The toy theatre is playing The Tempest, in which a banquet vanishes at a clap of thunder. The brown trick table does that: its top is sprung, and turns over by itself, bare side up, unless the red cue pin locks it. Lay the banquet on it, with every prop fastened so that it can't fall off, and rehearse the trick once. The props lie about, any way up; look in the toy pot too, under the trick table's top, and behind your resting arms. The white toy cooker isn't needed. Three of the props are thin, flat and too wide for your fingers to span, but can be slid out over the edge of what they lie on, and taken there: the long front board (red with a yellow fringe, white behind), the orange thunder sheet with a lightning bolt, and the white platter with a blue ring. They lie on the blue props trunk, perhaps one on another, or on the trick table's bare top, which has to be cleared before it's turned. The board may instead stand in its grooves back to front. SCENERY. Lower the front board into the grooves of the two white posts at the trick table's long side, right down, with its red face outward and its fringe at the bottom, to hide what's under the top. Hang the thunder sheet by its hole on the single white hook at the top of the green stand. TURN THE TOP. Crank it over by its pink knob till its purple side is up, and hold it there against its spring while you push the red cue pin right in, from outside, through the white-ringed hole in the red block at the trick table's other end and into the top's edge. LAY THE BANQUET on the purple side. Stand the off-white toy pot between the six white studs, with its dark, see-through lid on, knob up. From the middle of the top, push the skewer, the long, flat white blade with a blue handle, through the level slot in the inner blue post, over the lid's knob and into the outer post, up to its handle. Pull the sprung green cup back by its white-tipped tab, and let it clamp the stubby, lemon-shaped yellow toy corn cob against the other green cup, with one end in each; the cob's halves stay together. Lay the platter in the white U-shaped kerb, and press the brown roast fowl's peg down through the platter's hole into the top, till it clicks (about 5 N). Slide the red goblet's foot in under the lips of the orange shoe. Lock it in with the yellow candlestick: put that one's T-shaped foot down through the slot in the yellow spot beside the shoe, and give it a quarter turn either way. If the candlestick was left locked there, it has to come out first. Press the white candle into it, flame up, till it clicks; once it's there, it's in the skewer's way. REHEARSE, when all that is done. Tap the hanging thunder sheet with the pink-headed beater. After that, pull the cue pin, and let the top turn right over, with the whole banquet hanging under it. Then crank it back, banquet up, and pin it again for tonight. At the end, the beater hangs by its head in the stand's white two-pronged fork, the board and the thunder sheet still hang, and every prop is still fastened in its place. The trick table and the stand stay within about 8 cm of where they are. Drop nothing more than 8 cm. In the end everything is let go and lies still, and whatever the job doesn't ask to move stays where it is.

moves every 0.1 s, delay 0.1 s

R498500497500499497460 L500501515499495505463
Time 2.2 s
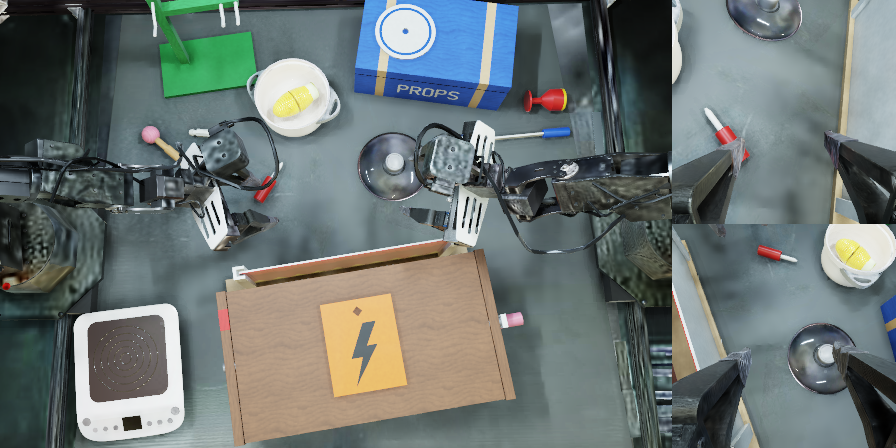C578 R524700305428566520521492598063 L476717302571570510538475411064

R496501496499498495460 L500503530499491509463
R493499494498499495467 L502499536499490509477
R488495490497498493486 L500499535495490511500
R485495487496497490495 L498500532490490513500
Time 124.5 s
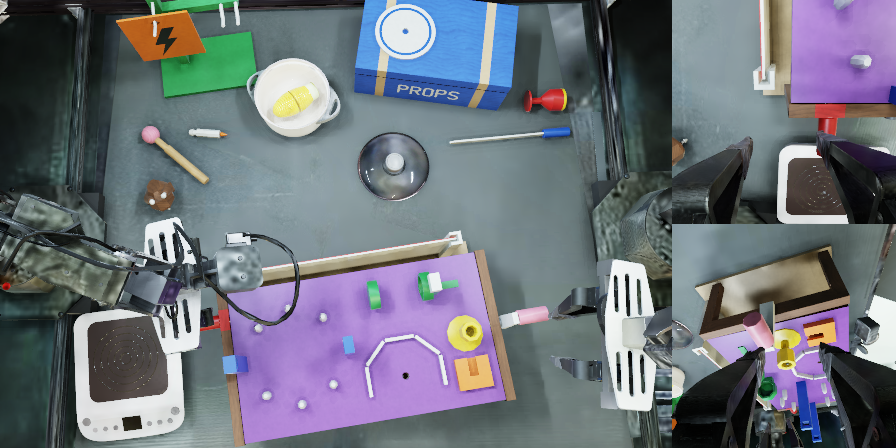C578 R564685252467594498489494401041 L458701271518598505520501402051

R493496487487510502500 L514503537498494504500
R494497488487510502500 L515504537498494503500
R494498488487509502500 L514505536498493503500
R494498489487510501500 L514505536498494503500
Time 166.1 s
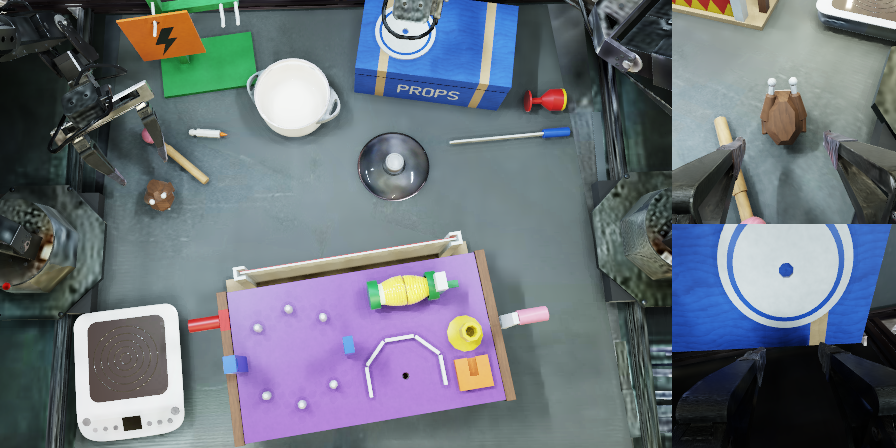C578 R529709383499600503401498514041 L428724316542555428413501450063

R502517497498499497500
R502516496497500498500
R502516496497500498500
R501512497
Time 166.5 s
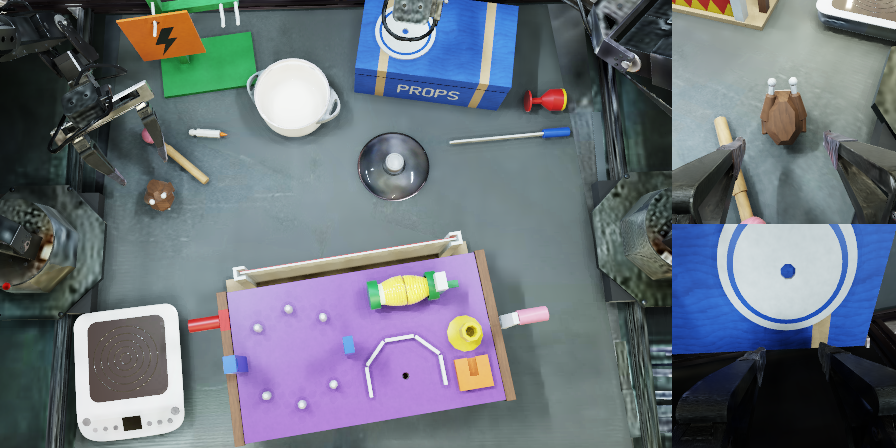C578 R529711383500600503401499514041 L428724316542555428413501450063

R501508498
R500504499
hold
hold
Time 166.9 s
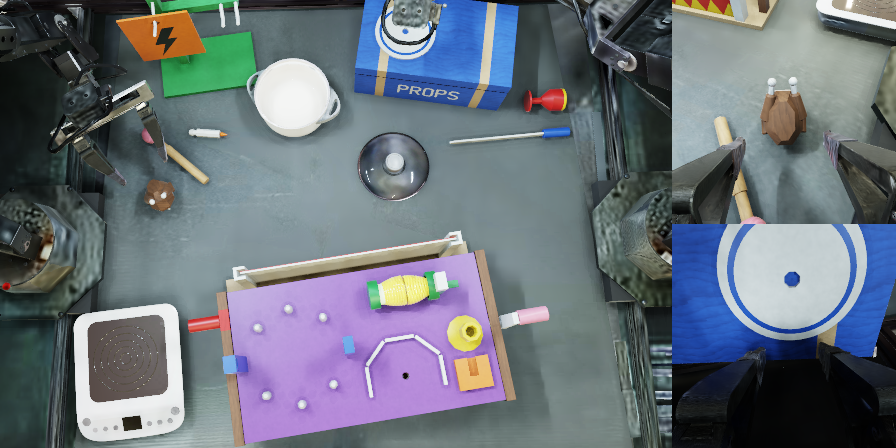C578 R529713382501600501401500514041 L428724316542555428413501450063

hold
R500503499
R500503499
R500502499
hold
R501502500
R500502499
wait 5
R499502493
R497502486
R497501481
R496502476
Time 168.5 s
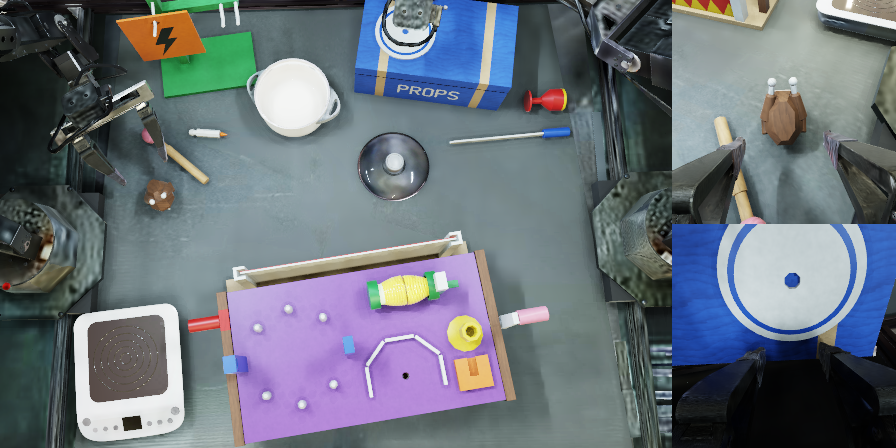C578 R529713382500600502401499514041 L428724316542555428413501450063

R494502473
R492501472
R492502477
R492502479
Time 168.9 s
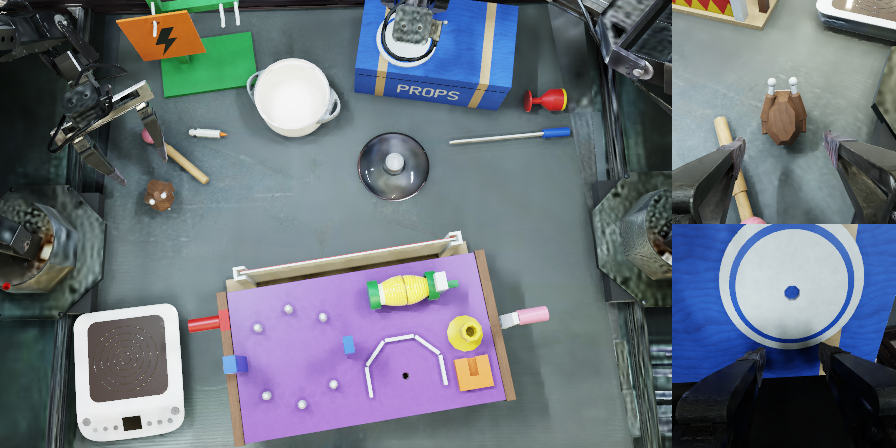C578 R529713377500600503401500515041 L428724316542555428413501450063

R493502479
R493502479
R492502480
R492500480
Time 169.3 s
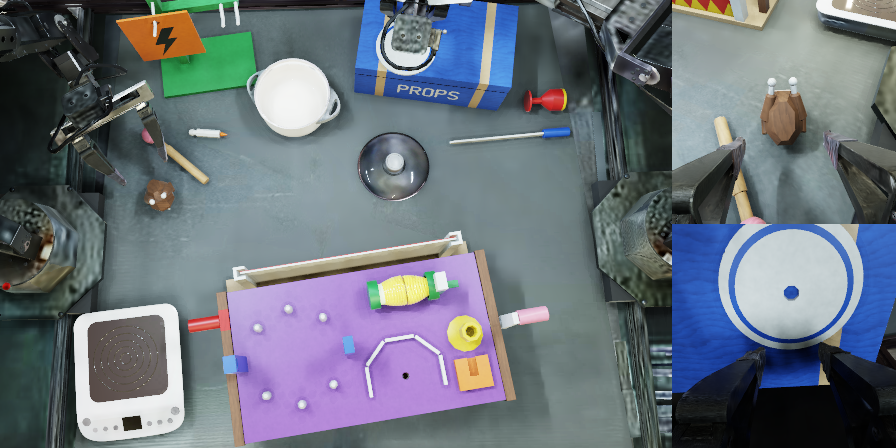C578 R529713374500600503401500515041 L428724316542555428413501450063

R493500480
R493500480
R493500484
R494500487
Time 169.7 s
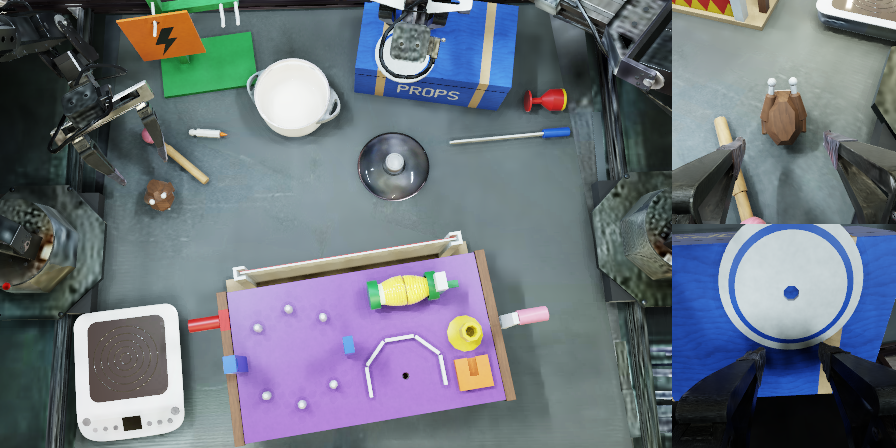C578 R529713371501600502401500515041 L428724315542555428413501450063

R494500489
R494500489
R494500490
R494500490
R494500490
R494500489
R494500489
R494500490
R494500487
R493500484
R493500482
R493500481
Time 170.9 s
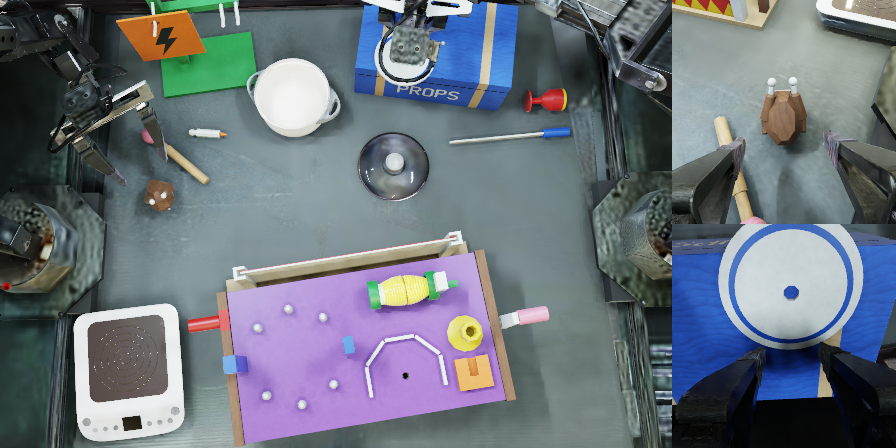C578 R528713369501600502401500515041 L428724316542555428413501450063

R493500484
R494500487
R495493494
R496485499
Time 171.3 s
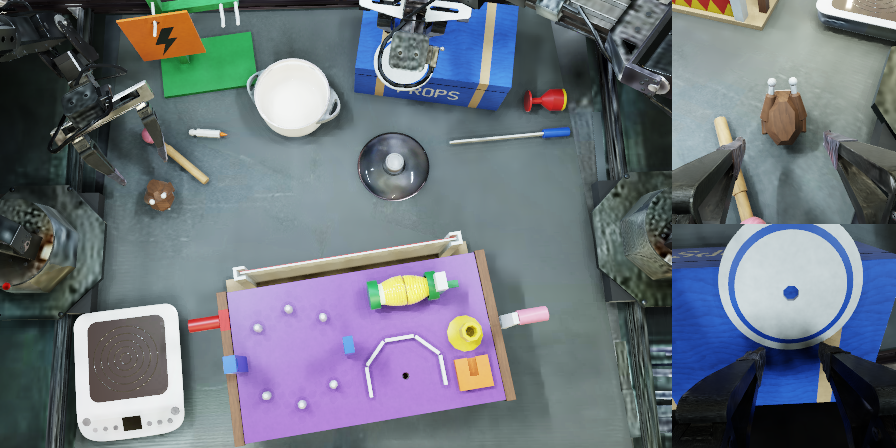C578 R528713367501600502401501515041 L428724316542555428413501450063

R497479506
R498476513
R500483511
R500491508
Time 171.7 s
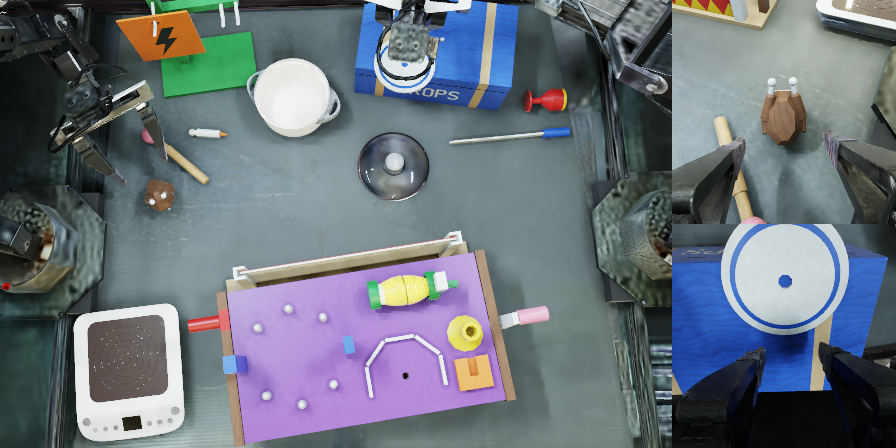C578 R527708368501600500401501513041 L428724316542555428413501450063

R499495505
R499496503
R499496503
R499496503
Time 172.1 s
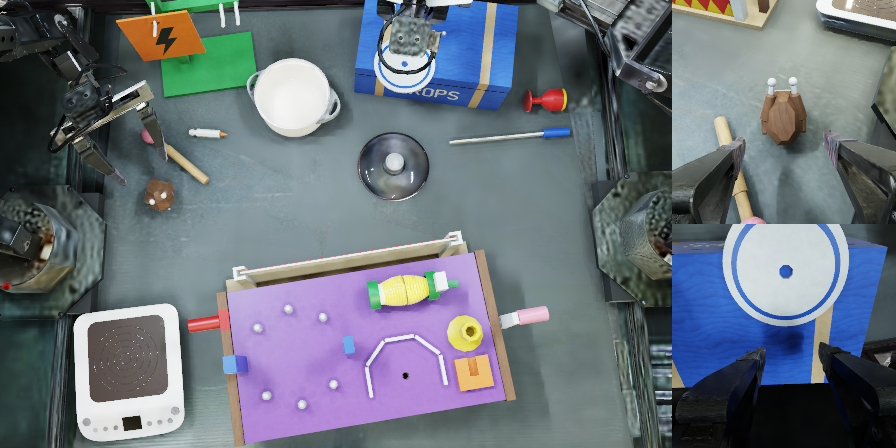C578 R528707369501600500401501514041 L428724316542555428413501450063

R499497503
R499497502
hold
hold
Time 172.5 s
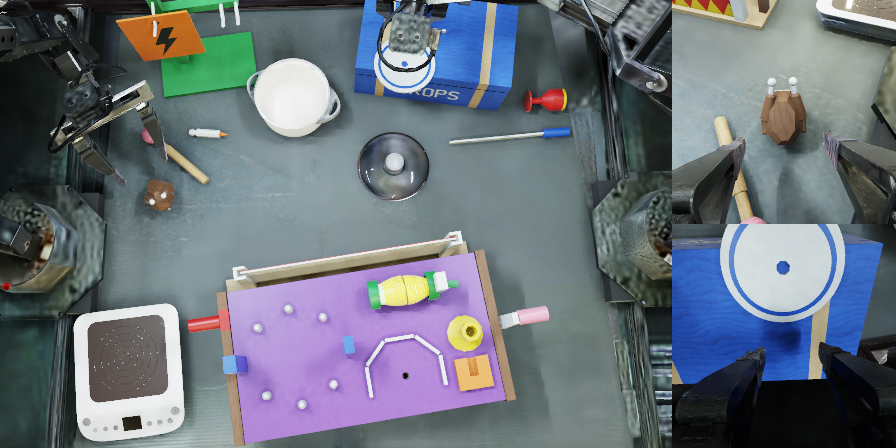C578 R527706369501600501401501514041 L428724315542555428413501450063

hold
hold
R481488508504500507485
R462476516508499513485
R449467520511499518492
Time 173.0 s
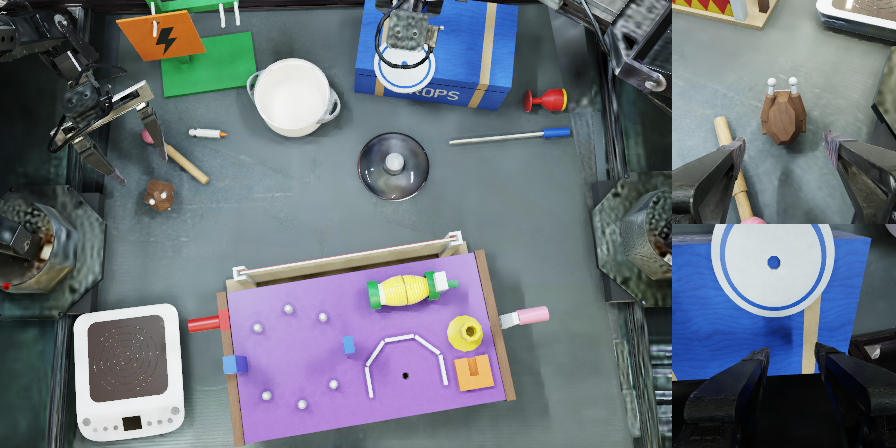C578 R524704371496600504401496514031 L428724315542555428413501450063

R444464519512499520500
R442464516512499520500
R441464515512499520500
R442464511511499521500
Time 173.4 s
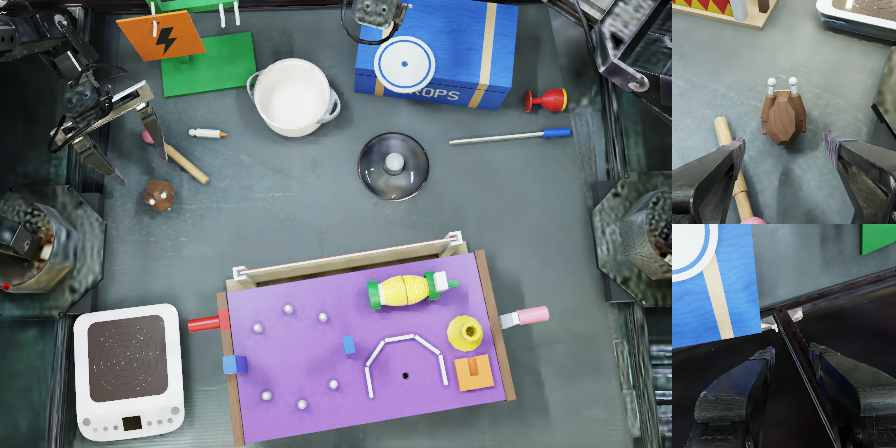C578 R506692379473595517405471511027 L428724315542555428413501450063

R444464509510499522500
R445463504508499522500
R446464499507499522500
R448464493506499523500
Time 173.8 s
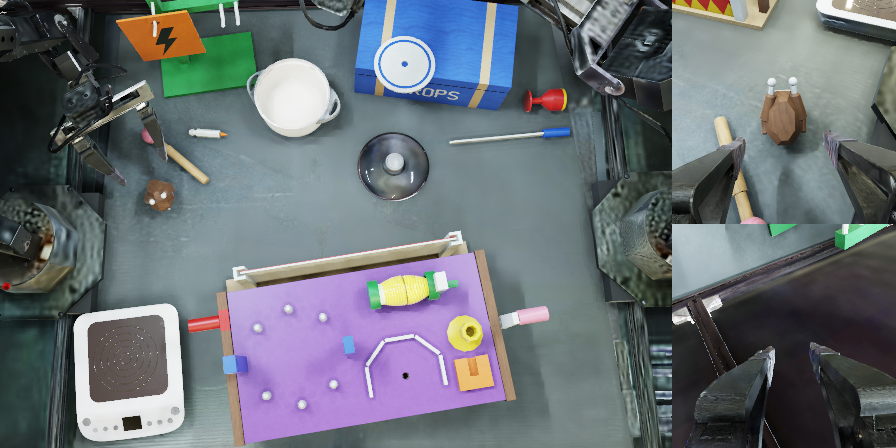C578 R488681383451583526415448505027 L428724315542555428413501450063

R449464489506499524500
R452464484504500524500
R455463481503500525500
R460466478501501525500
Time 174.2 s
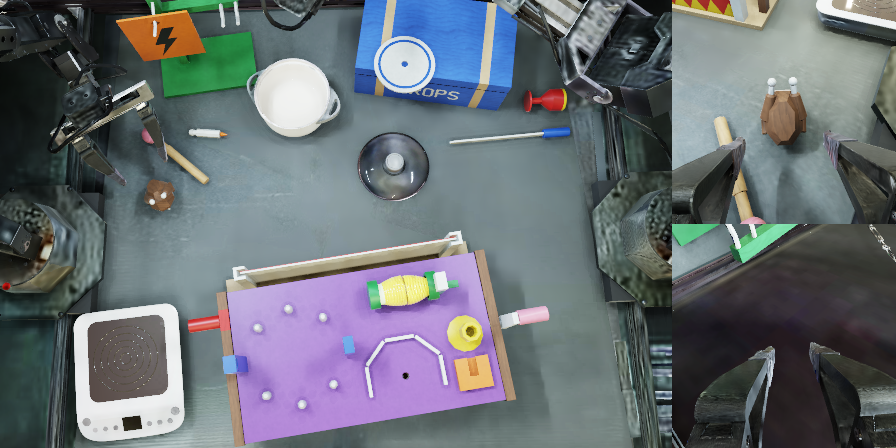C578 R470668380428562531435424500027 L428724315542555428413501450063

R465468474499501525500
R473466470498502525500
R479461468497503526500
R488459468497505526500
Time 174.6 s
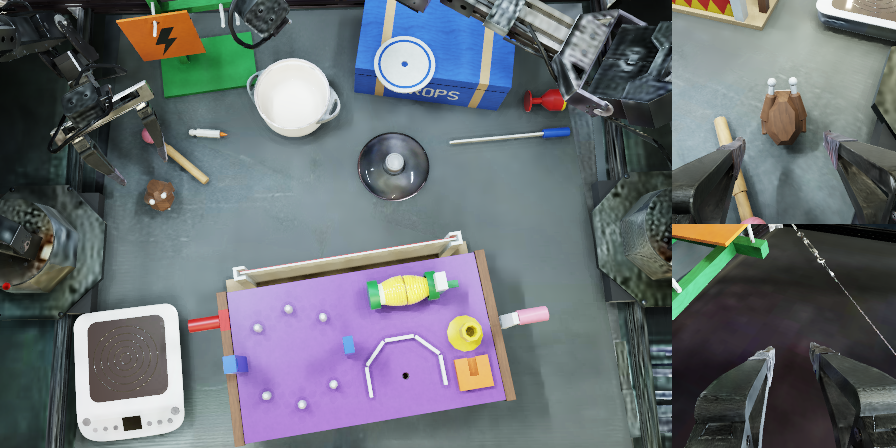C578 R460665374416545531454411503027 L428724315542555428413501450063

R494463467495506525500
R504470470494507524500
R510475470494508524500
R519481473494511523500
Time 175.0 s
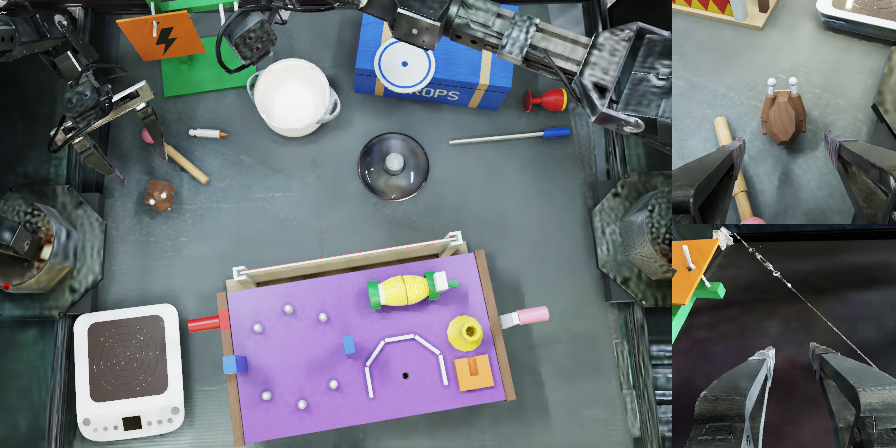C578 R458659365410524536478403512027 L428724315542555428413501450063

R526486475494512523500
R534493479494513520500
R538497482496513518500
R533497485497510514500
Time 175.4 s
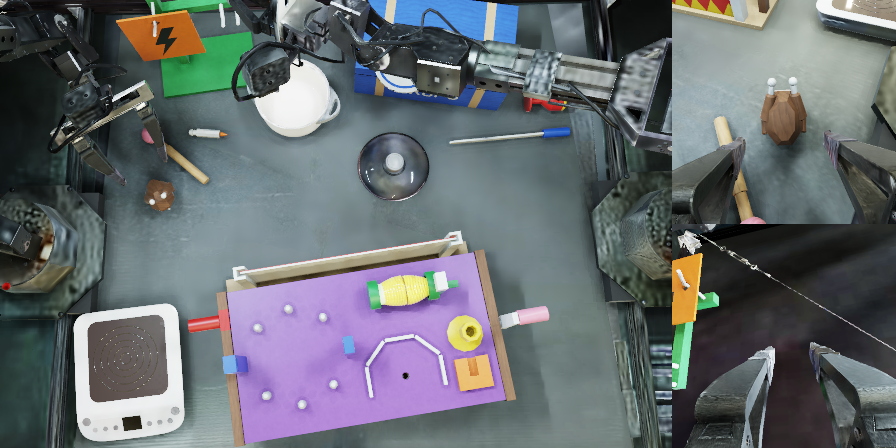C578 R469660358414506550505402520027 L428724315542555428413501450063

R533500487498509511500
R536503487498510510500
R540506487498511510500
R527502489499507508500
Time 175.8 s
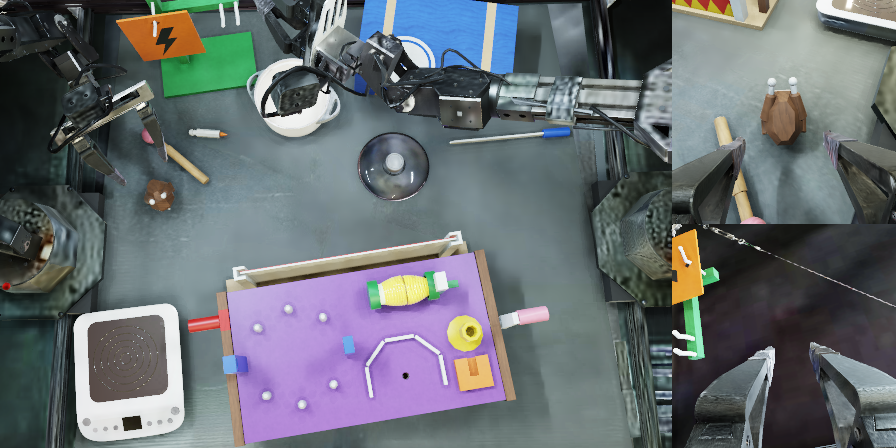C578 R480664356421499561517404521027 L428724315542555428413501450063

R527503490500506506500
R532507490500507506500
R537509488500508506500
R526505488500505505500
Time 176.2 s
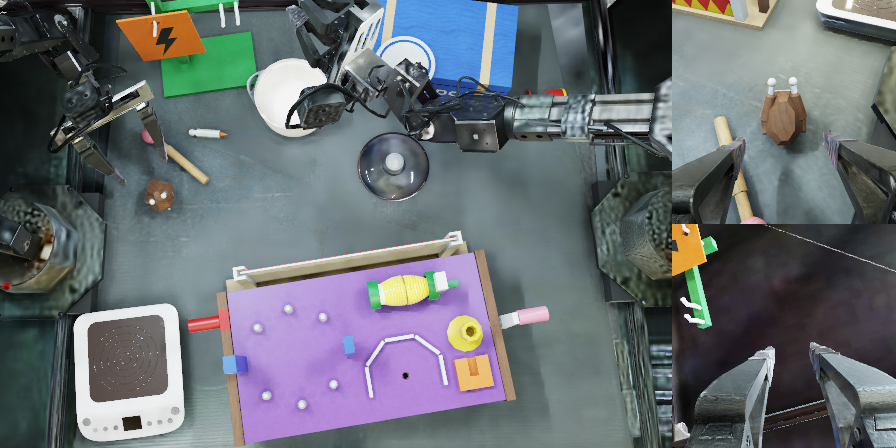C578 R491669354427496568523405519027 L428724315542555428413501450063

R526506489501505504500
R531510488502506503500
R535515488502507502500
R525508489502504503500
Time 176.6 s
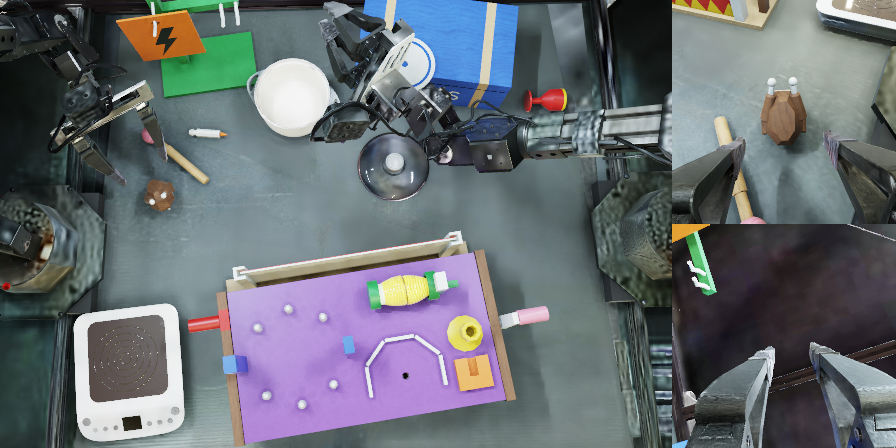C578 R499674353432494573525405516027 L428724315542555428413501450063

R525510489502504502500
R528514488503504500500
R532520486503505499500
R523514489502503500500
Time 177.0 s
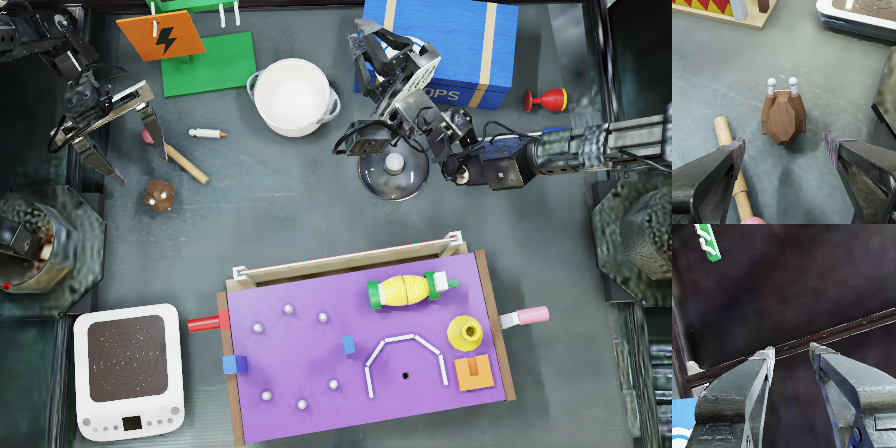C578 R509680350437493577526404512027 L428724315542555428413501450063

R519519488502502497500
R520528487502501494500
R522536485503501492500
R516527488502500494500
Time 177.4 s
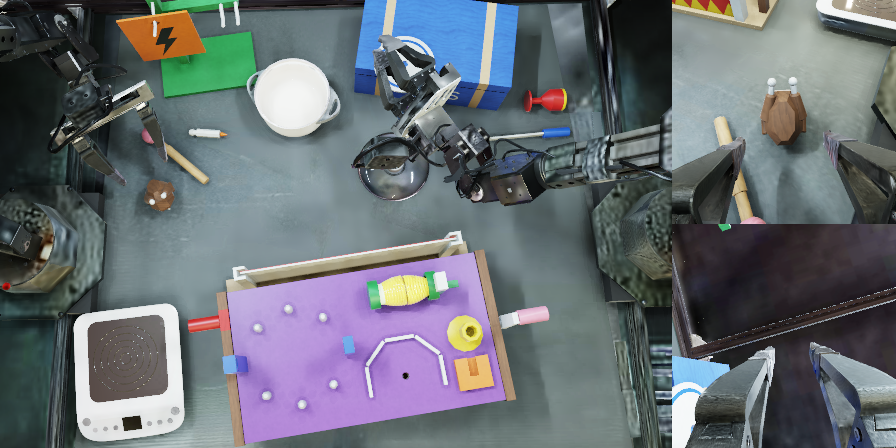C578 R517688348440494580521402508027 L428724315542555428413501450063

R514527488502500493500
R516533487502499491500
R517538485502499490500
R513530487501499492500
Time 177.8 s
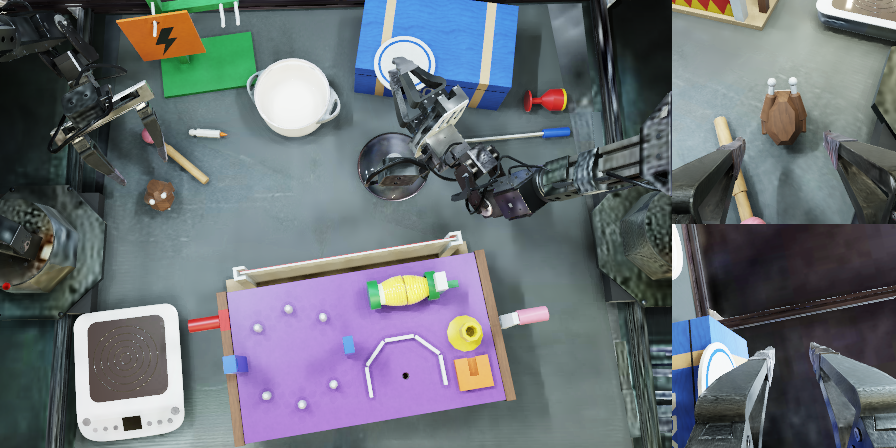C578 R521696345441497581513401505027 L428724315542555428413501450063

R512526489501499493500
R511523490501499494500
R512522491501499494500
R509519491501498495500
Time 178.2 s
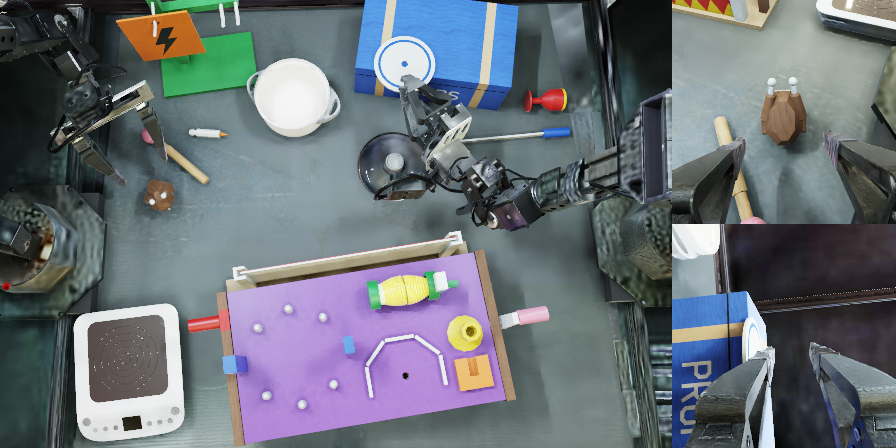C578 R525704343441500581504400503027 L428724315542555428413501450063

R508516492501498496500
R508514492501499497500
R507512492501499497500
R506511492501498497500
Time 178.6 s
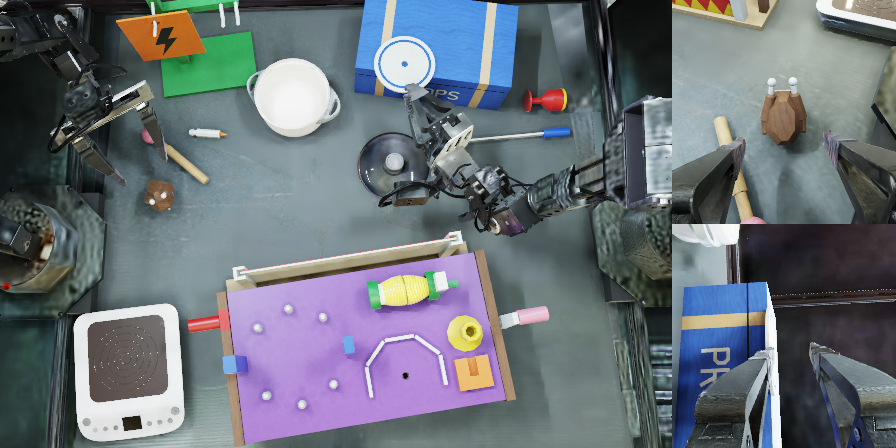C578 R527708342442501581501400502027 L428724315542555428413501450063

R507511493500498497500
R507511493500498497500
R505509493
R504506494
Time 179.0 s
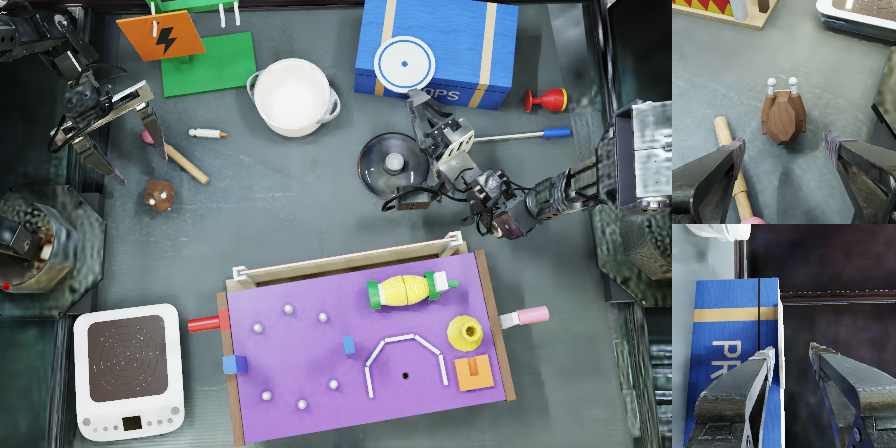C578 R528711341441503581498400502027 L428724315542555428413501450063

R504505495
R504504495
R504504495
R503503495
R502502496
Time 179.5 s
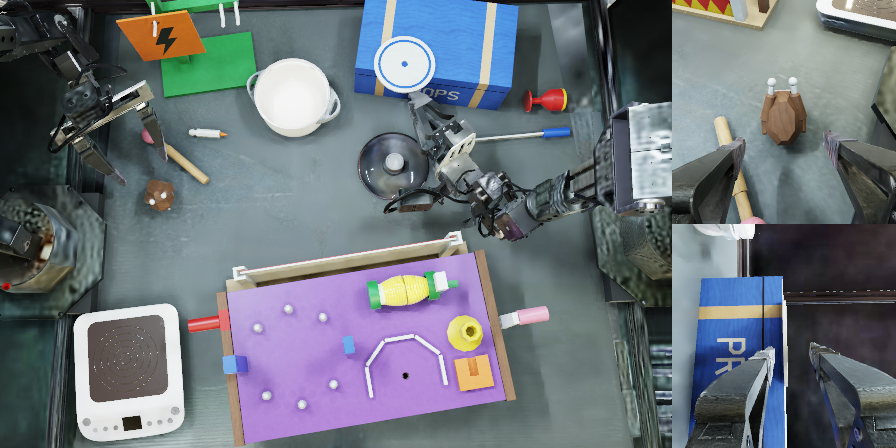C578 R529712341441503581497400502027 L428724315542555428413501450063

R502502498
R501502499
hold
hold
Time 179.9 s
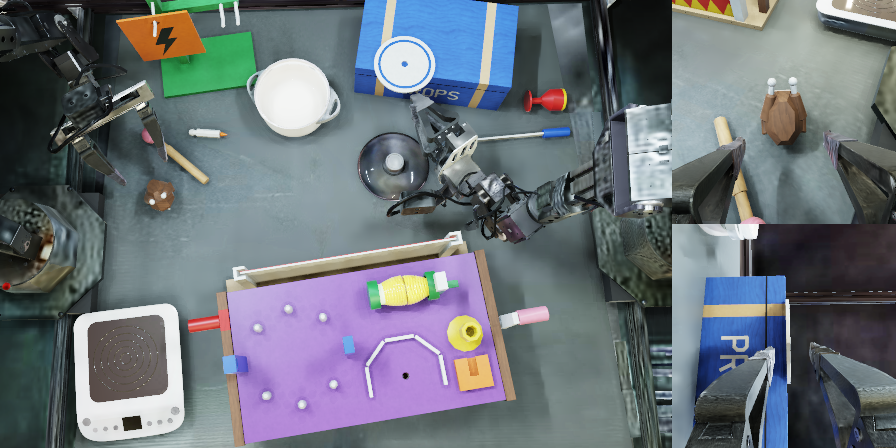C578 R529712340440503580497400502027 L428724315542555428413501450063

hold
R497500505
R493500511
R494501510
R494500513
R493499512500502501500
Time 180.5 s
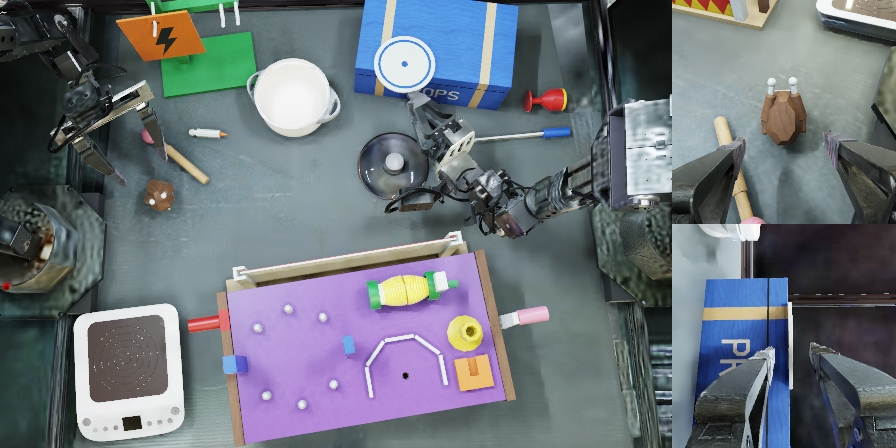C578 R528713342440504580496400502027 L428724315542555428413501450063

R493499512
R495499509
R494499509
R494499510
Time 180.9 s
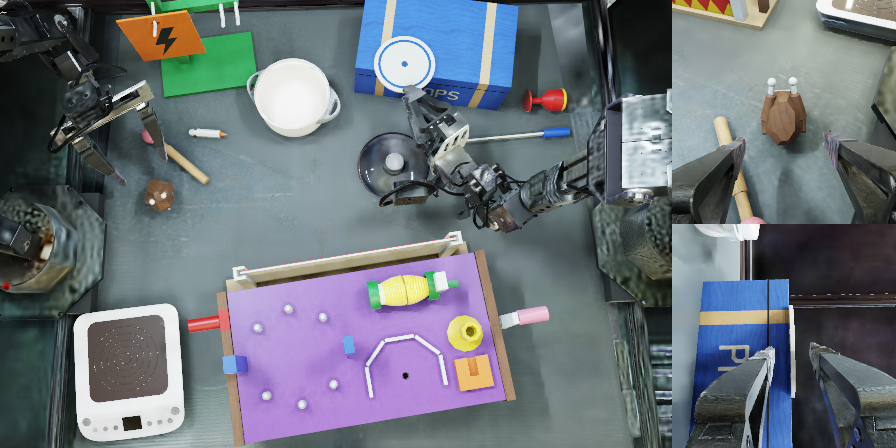C578 R526713344440504580497400502027 L428724315542555428413501450063

R494499511
R494498511
R495499509
R497499506
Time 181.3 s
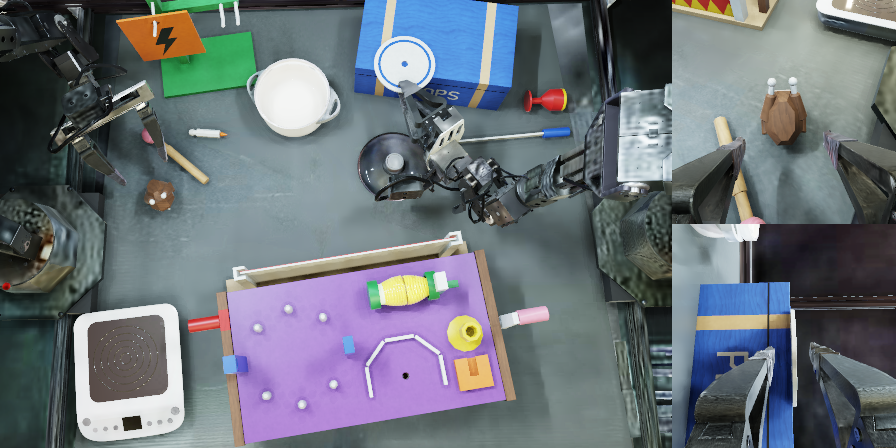C578 R525713346440504580497400502027 L428724315542555428413501450063

R497498504
R497498504
R498498504
R498498504
R499498503
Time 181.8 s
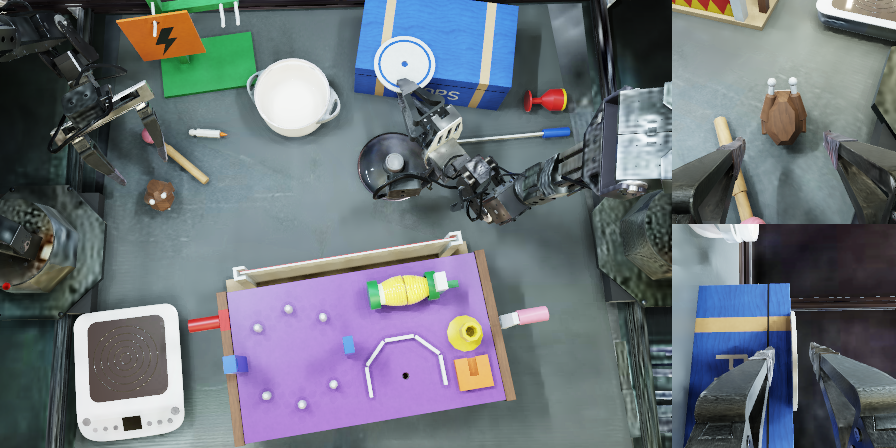C578 R524713347441504580497400502027 L428724315542555428413501450063

R499499502
hold
hold
hold
